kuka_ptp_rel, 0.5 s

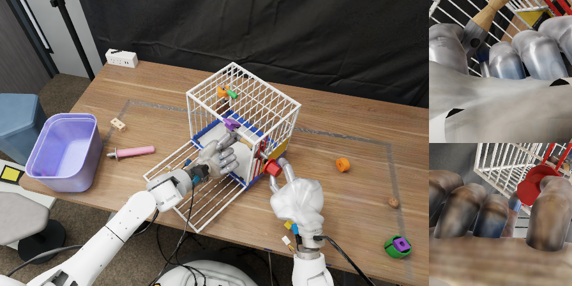R joints -79 -18 -8 -100 -77 8 -51, 478 -124 186, 81 50 -32, -51 32 -79, 28, tips -47 -151 218, -50 -200 220, -19 -163 137, 1 -168 131, 22 -172 125. L joints 56 19 23 -103 -80 18 20, 584 5 180, 54 -69 49, 41 -29 -86, 21, tips -40 146 213, -42 191 217, -11 152 137, 10 155 132, 31 158 127. Camera 35 -43 880, 58 12 -80, 21 -98 0

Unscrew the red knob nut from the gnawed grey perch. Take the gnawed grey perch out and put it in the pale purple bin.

R: PTP_REL {A1 -1.72, A2 0.65, A3 0.95, A4 -1.95, A5 -0.77, A6 0.53, A7 0.56}
R: GRIP(6.1)
L: PTP_REL {A1 2.54, A2 4.91, A3 -4.67, A4 -2.02, A5 -3.70, A6 2.33, A7 -2.41}
L: GRIP(0.0)
